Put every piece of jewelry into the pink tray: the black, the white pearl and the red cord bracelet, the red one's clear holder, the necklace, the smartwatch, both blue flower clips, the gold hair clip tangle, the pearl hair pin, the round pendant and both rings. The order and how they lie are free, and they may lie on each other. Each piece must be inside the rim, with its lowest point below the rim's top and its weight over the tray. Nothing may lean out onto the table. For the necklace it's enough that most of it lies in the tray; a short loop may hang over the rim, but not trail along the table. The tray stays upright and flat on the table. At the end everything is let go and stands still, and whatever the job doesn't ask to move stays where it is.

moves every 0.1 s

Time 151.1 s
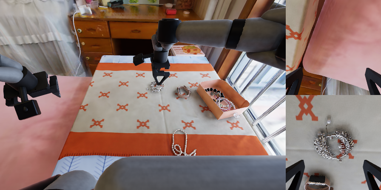C547 R518594365499600500495500600085e576524305 L415585324490597523410501456089e411556235

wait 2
R500510500500494500500
R500522500500487500500
R502530499499486499500
R504533497499488499500
R504525500500493500500
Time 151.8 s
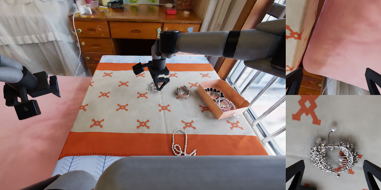C547 R517604365499600499477501597085e576528305 L415585324490597523410501456089e411556235

R502519500
R503512501
R501508500
R501504500
R501503501
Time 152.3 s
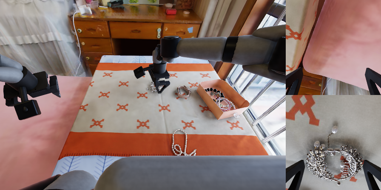C547 R518608365499600499476501597085e577530305 L415585324490597523410501456089e411556235

R501503500501500500495
R501502500501500500495
R500502500501500499490
R500502499500500499490
R500500500500500500490
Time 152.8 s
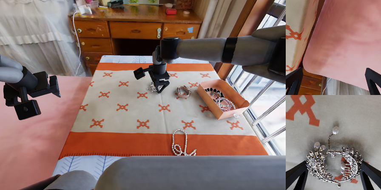C547 R518608365499600499476501597071e577530305 L415585324490597523410501456089e411556235

R500499501501500500490
R500499501501500500490
R500499500500500500490
R501500500500500500490
R500499500500500500495
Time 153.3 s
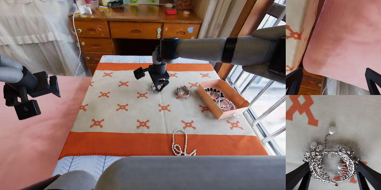C547 R518608365499600500476500597062e577530305 L415585324490597523410501456089e411556235

R500499499500500500495
R500495499500500500495
R500492500500500500505
R499483499
R500474500
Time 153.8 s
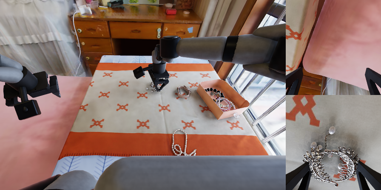C547 R517606365500600500475500597062e577529305 L415585324490597523410501456089e411556235

R500468500
R500467501
R501479499
R501491499
R501498498
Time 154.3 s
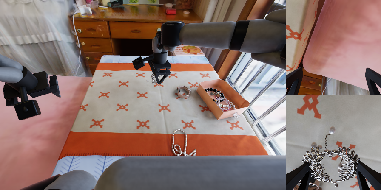C547 R517596366500600502475498597062e577523304 L415585324490597523410501456089e411556235

R500499498
R500499498
R500499498
hold
hold
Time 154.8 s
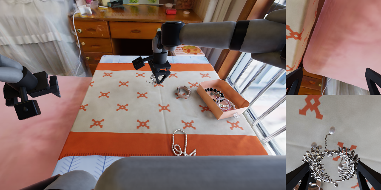C547 R517596365500600501475499597062e578523303 L415585324490597523410501456089e411556235

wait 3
R512496495
R524492490
R533490489
R535489491
R533490489
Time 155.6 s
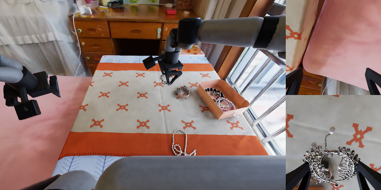C547 R529592360499600499476501597062e588519298 L415585324490597523410501456089e411556235

R533491488
R534493489
R534495489
R535497489
R534498488
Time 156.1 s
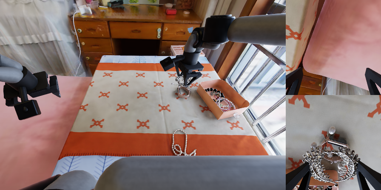C547 R545590354499600499476501597062e599514287 L415585324490597523410501456089e411556235

R534499488
R533499488e520496476
R534500488e519497475
R534500489
R535501488
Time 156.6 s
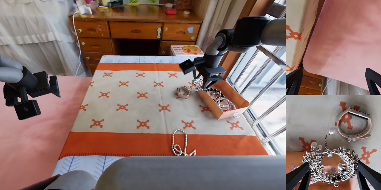C547 R561589348499600499476501597062e608511275 L415585324490597523410501456089e411556235

R534500488
R534501488
R535500488
R534501488
R534501488
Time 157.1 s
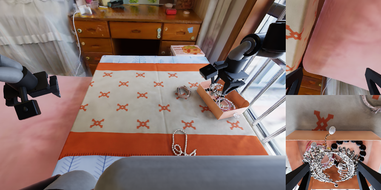C547 R577589341499600499476501597062e612509264 L415585324490597523410501456089e411556235

R532503489
R529506490
R518505494
R511511497
R505515500
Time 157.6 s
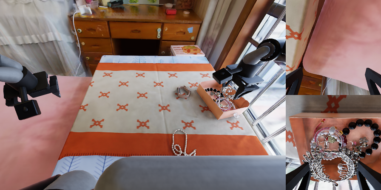C547 R587591338499600500476500597062e614508257 L415585324490597523410501456089e411556235

R505518499
R504515499
R502509500
R501507501
R500508501
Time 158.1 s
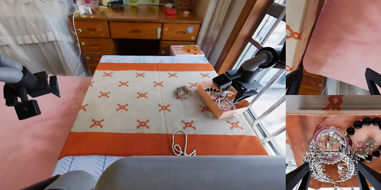C547 R588596338499600500477500597062e614509258 L415585324490597523410501456089e411556235

R500509501
R500508501
R499507502
R499508502
R499507501
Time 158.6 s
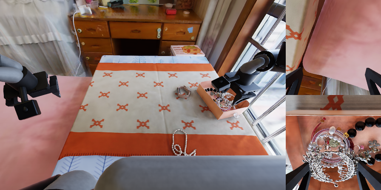C547 R588599338499600499477500597062e614510259 L415585324490597523410501456089e411556235

R499505501500499500514
R500503502501499499513
R500502502501499499510
R498501501
R498502501
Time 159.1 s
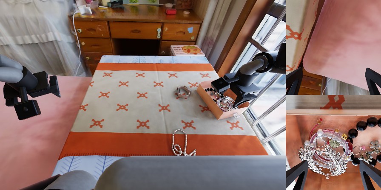C547 R589600338500600499476500597074e614510259 L415585324490597523410501456089e411556235

hold
hold
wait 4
R500489500
R500479500
R490474502500501501500
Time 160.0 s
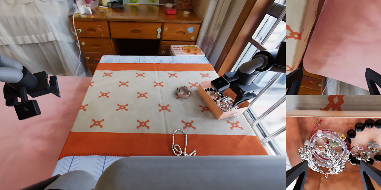C547 R588597338500600500476500597074e614510260 L415585324490597523410501456089e411556235

R481473505500502501500
R471483508500502500495
R464493509499502500495
R459499508499501501490
R460500508499501502490
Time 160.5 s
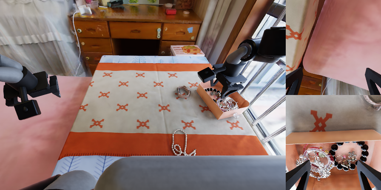C547 R575592342501600501481499598064e612510266 L415585324490597523410501456089e411556235

R461501508499502502490
R461501509499502501490
R474501504499500501490
R477500504499500501490e496509515
R480500505499502501490e496510515
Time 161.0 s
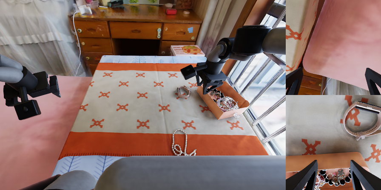C547 R561593346500600501484499599045e608513275 L415585324490597523410501456089e411556235

R477502504499501501490
R482502500498499501490
R487499501499500500490
R489498502499501500491
R489499503499501500495
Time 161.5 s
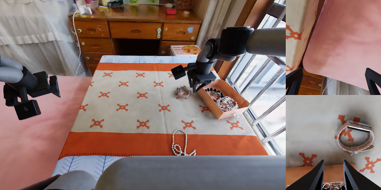C547 R553594347500600501484499599027e606515281 L415585324490597523410501456089e411556235

R491499503
R493499502
R494499501
R495498501
R495498502499501501500
